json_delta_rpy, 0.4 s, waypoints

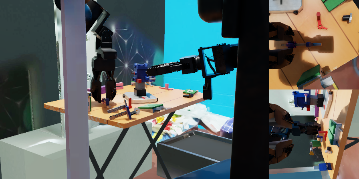R 211 94 141, 80 56 -21, -57 82 -1, 34. L 387 178 20, 1 1 -100, 34 94 1, 20. Camera -696 858 311, 78 -60 -20, -61 -79 0

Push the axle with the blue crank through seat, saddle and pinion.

{"right": {"position": {"x": -0.2, "y": 0.0, "z": -0.1}, "rotation": {"roll": 0.0, "pitch": 0.1, "yaw": 0.0}, "grip": 0.43}, "left": {"position": {"x": -11.0, "y": -1.4, "z": 42.0}, "rotation": {"roll": 0.3, "pitch": -0.5, "yaw": 6.4}, "grip": 0.00}}
